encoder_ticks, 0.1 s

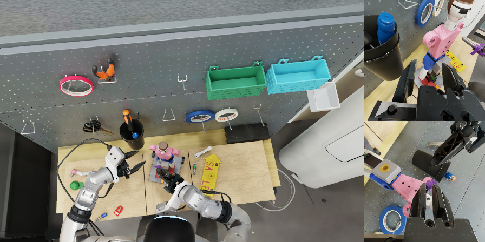R joints -40 -21 42 -40 -64 10 68, 248 71 320, 55 71 -44, 8 48 87, 9. L joints -10 65 10 -24 -52 39 -37, 295 148 296, 60 -68 -42, -75 -66 0, 40. Camera 75 -10 1257, 36 2 -93, 8 -100 1
1592,1806,2525,1591,1325,2161,2818,9,1937,2784,2157,1778,1459,2496,1631,40

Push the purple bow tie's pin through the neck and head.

1614,1849,2467,1609,1296,2084,2846,0,1937,2784,2157,1778,1459,2496,1631,41
